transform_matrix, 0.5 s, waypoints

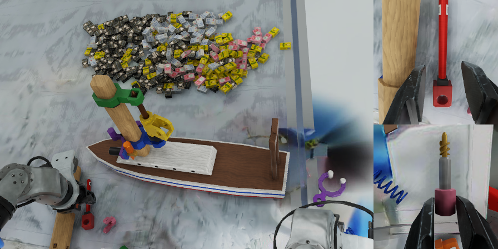R 168 -276 34, -3 -25 -97, -99 13 -1, 19. L 265 218 14, 21 6 -98, 29 -96 0, 33. Camera 0 -198 717, 53 25 -81, 14 -97 -21
right matrix: -0.131 -0.991 -0.026 0.168 -0.958 0.133 -0.253 -0.276 0.254 -0.008 -0.967 0.034; gripper: 0.019
left matrix: 0.936 0.286 0.205 0.265 0.280 -0.958 0.062 0.218 0.214 -0.001 -0.977 0.014; gripper: 0.033

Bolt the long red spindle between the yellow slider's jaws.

right matrix: -0.131 -0.991 -0.025 0.169 -0.958 0.133 -0.253 -0.276 0.254 -0.009 -0.967 0.034; gripper: 0.000
left matrix: 0.937 0.284 0.204 0.267 0.276 -0.959 0.066 0.219 0.215 -0.006 -0.977 0.003; gripper: 0.032
